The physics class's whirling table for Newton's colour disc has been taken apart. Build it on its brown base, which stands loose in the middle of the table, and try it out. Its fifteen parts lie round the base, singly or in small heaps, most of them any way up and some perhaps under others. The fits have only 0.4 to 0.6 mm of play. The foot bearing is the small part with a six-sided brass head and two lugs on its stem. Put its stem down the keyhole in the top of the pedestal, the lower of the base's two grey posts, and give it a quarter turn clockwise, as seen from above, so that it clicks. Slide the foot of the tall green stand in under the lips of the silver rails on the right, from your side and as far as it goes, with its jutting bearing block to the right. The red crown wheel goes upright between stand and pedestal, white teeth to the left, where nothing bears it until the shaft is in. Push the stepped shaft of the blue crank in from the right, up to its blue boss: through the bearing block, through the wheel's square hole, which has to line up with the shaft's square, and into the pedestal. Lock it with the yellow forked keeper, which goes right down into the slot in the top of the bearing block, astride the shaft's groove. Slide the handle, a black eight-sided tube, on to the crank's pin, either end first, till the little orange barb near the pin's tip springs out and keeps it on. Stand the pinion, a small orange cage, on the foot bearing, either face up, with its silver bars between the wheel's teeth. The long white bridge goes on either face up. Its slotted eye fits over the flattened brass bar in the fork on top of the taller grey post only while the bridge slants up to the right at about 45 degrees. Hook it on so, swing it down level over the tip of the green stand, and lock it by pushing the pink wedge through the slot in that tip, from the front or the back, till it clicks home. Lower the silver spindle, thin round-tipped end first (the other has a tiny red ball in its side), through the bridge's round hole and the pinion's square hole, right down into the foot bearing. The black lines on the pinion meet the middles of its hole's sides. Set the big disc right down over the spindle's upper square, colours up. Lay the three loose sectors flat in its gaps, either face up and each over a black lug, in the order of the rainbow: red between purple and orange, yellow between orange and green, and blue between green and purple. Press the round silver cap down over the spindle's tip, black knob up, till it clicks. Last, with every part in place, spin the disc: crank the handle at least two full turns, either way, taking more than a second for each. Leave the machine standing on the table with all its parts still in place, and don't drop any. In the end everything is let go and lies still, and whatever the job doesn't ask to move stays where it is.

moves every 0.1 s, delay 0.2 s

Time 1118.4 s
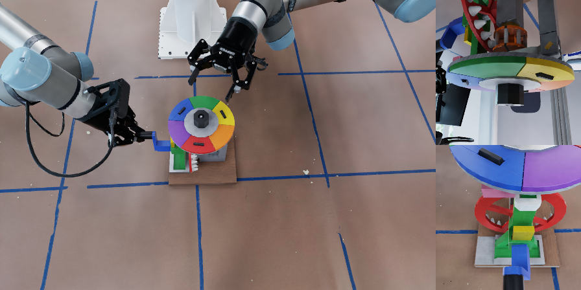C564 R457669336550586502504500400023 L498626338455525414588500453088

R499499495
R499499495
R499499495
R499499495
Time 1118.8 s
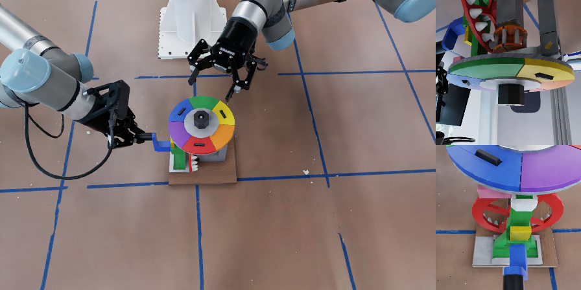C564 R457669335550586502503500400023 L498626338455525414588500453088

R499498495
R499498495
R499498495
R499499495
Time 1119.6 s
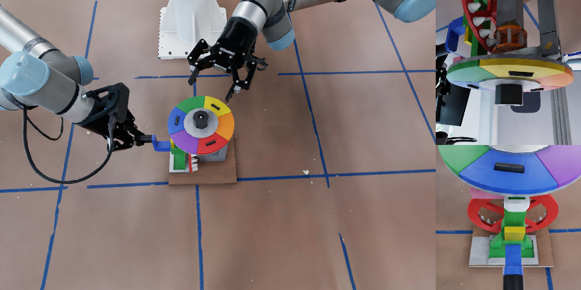C564 R457668333550586502503500400023 L498626338455525414588500453088

R499499499
hold
hold
hold
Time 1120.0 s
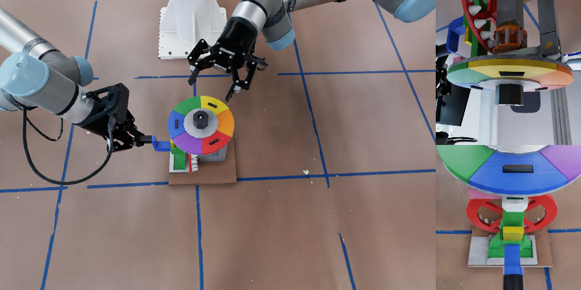C564 R457668332550586502503500400023 L498626338455525414588500453088

hold
hold
hold
hold
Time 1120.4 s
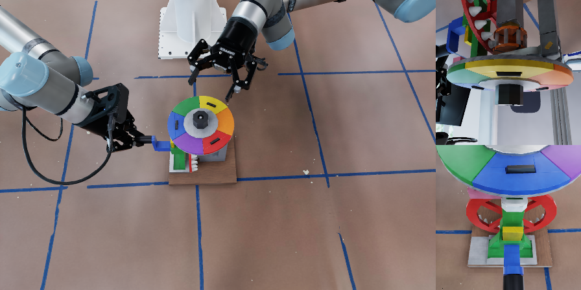C564 R457668332550586502503500400023 L498626338455525414588500453088

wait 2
R501501494499500499490
R501503488
R502504485
R502506482
R502509481
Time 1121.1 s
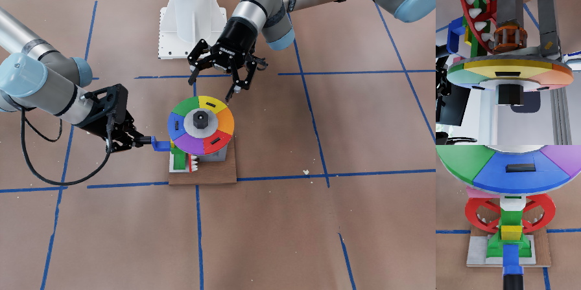C564 R457668330551586501504499400023 L498626338455525414588500453088

R502509483
R502512483
R502515484
R502515486
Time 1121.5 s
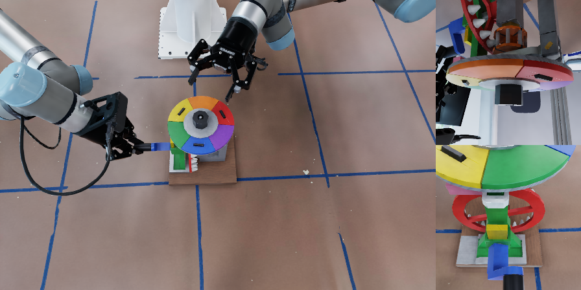C564 R457670326551586501503499400023 L498626338455525414588500453088

R501518488
R501519490
R501519492
R501521494
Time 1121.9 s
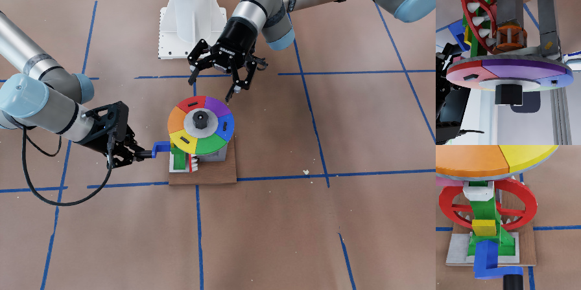C564 R457674323551586501503499400023 L498626338455525414588500453088

R502523497
R502522499
R502522502
R502523505
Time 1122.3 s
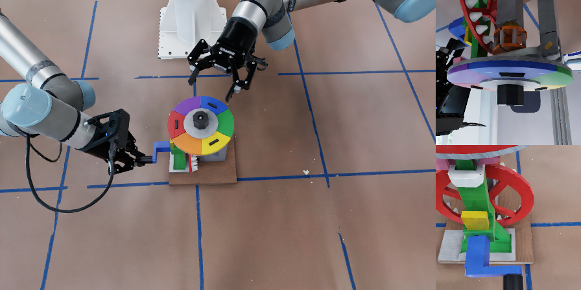C564 R457678322551586501504499400023 L498626338455525414588500453088

R502521506
R502521509
R502521512
R501519513
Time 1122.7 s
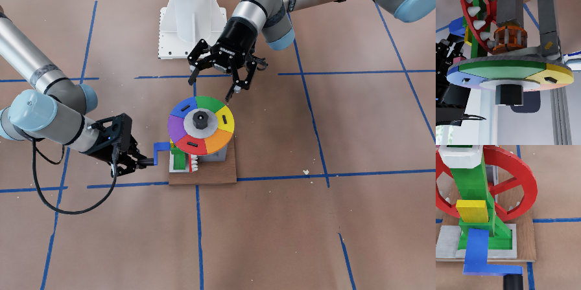C564 R457683322551586501504499400023 L498626338455525414588500453088

R500518516
R500517519
R500514518
R501511521
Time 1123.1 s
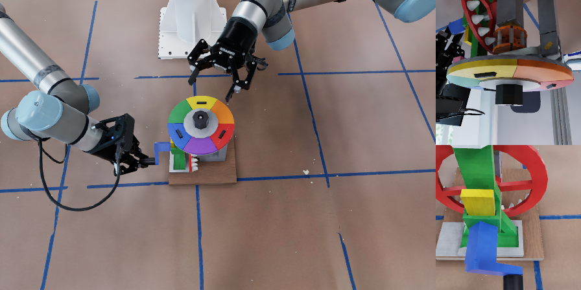C564 R457687325551586501503499400023 L498626338455525414588500453088

R501509523
R501507522
R501504523
R501502524
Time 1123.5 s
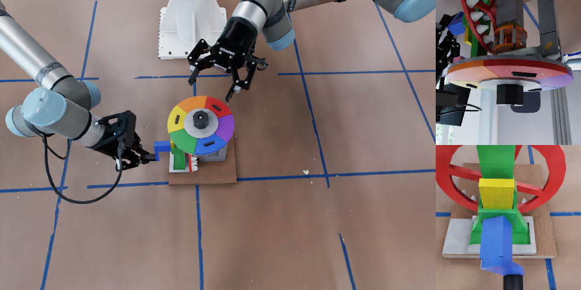C564 R457689329551586500503498400023 L498626338455525414588500453088

R501501522
R501497523
R501493525
R501488525
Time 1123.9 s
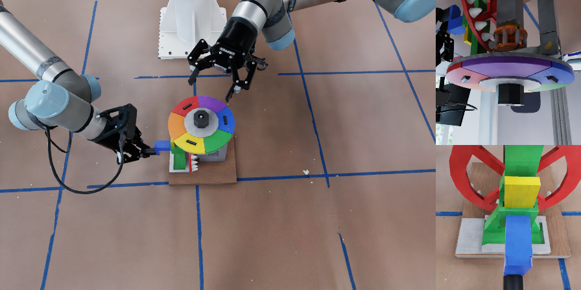C564 R457689335551586500503499400023 L498626338455525414588500453088

R501483525
R501478521
R501476518
R500474513
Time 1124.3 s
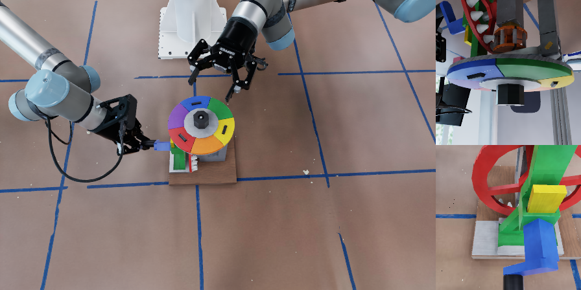C564 R457686340551586501503499400023 L498626338455525414588500453088

R501472509
R501471503
R500470497
R501472492
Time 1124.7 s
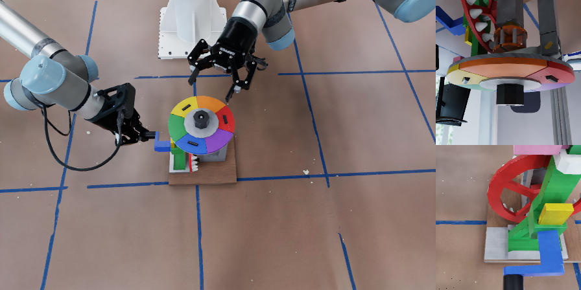C564 R457678343551586501503499400023 L498626338455525414588500453088

R501473487
R501478484
R501481481
R501486483
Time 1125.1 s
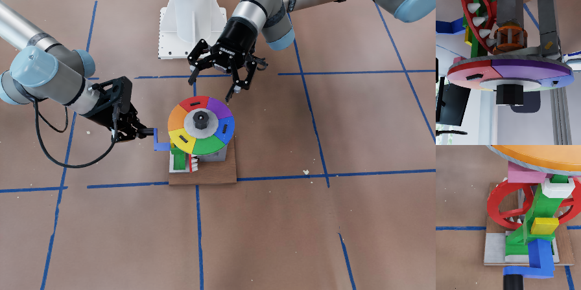C564 R457673340551586501503499400023 L498626338455525414588500453088

R501490481
R501494480
R501496481
R501499480
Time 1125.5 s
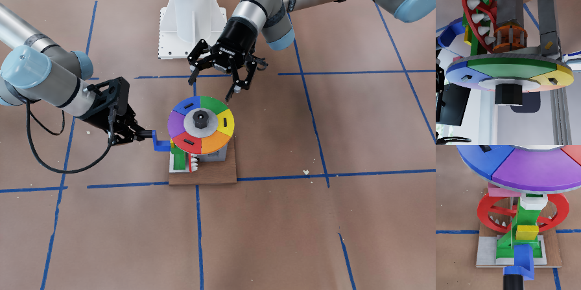C564 R457669335551586501503499400023 L498626338455525414588500453088

R501501479
R501503481
R502505480
R502508480
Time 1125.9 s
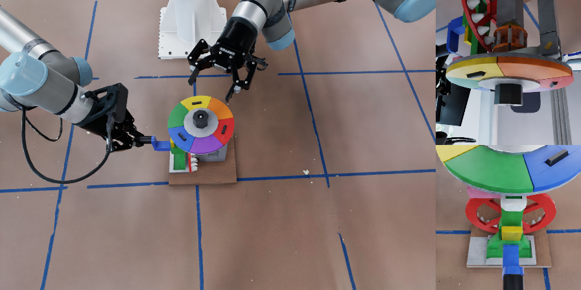C564 R457668330551586501503499400023 L498626338455525414588500453088

R502509482
R502512483
R501515484
R501515486
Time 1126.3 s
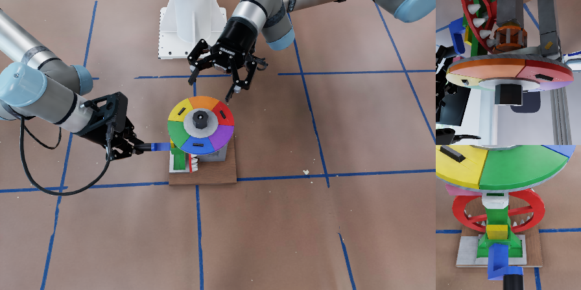C564 R457670326551586501503499400023 L498626338455525414588500453088

R501518488
R501519490
R501519492
R502521494
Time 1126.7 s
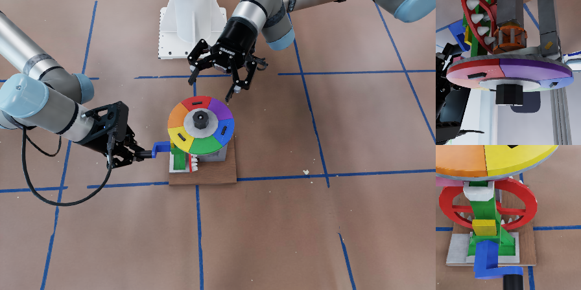C564 R457674323551586501503499400023 L498626338455525414588500453088

R502523497
R502522499
R502522502
R502522505
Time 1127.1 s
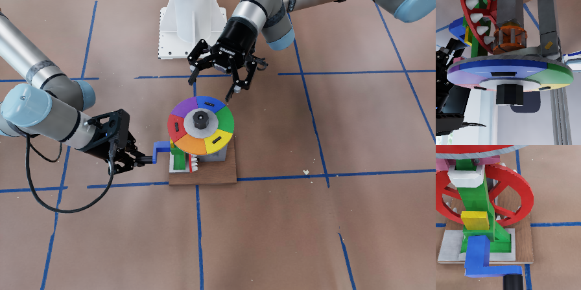C564 R457678321551586501504499400023 L498626338455525414588500453088

R502521506
R502520508
R502519510
R501517511
